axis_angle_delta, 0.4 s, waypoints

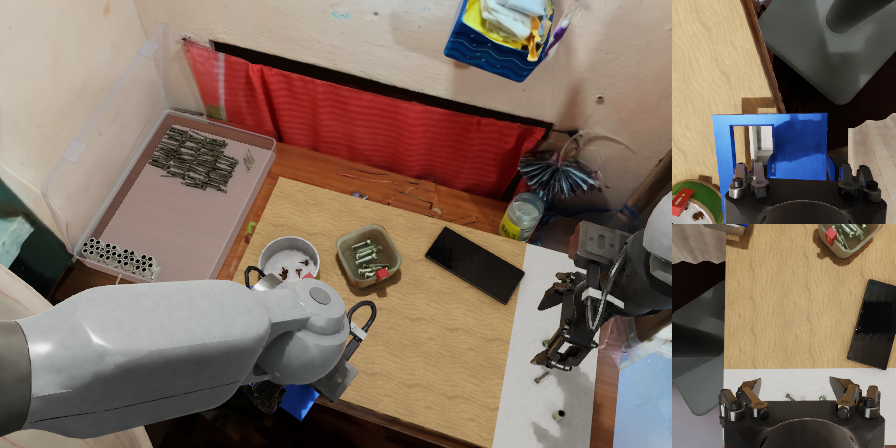R 288 -301 183, 9 15 -99, 84 -54 -1, 79. L 339 42 100, 10 7 -99, -63 78 -1, 59. Camera 123 27 896, 49 -14 -86, -27 -96 0

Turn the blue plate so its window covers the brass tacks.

right position: 0.0 0.0 0.0; gripper: 8.0
left position: 0.4 2.8 1.1; rotation: -0.02 -0.13 -0.99 25.9; gripper: 1.8
